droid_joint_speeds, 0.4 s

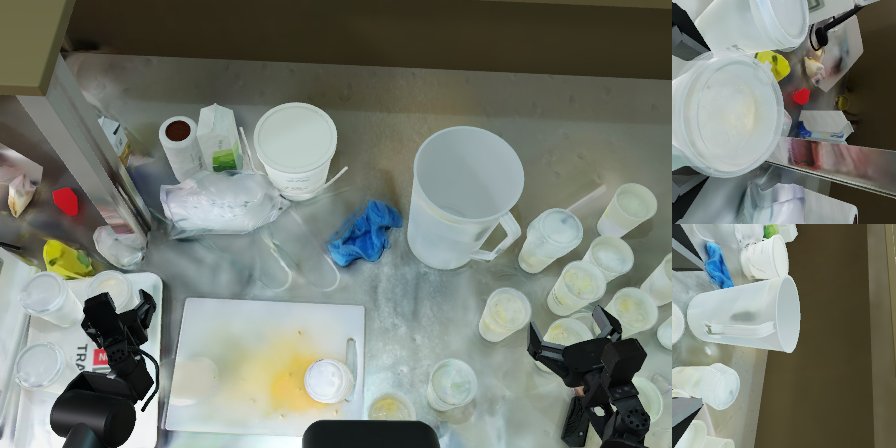R joints 21 -7 -44 -160 -22 63 38, 359 -326 293, 93 26 -26, 28 -96 1, 107. L joints 32 45 14 -119 63 18 41, 405 480 81, 77 40 -50, 46 -89 1, 96. Camera 22 42 1268, 44 1 -90, 5 -100 1

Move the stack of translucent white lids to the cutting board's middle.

[0.00, 0.00, 0.00, 0.00, 0.00, 0.00, 0.00, 0.00, 0.00, -0.01, 0.00, -0.01, 0.00, 0.00, 0.03, 0.00]
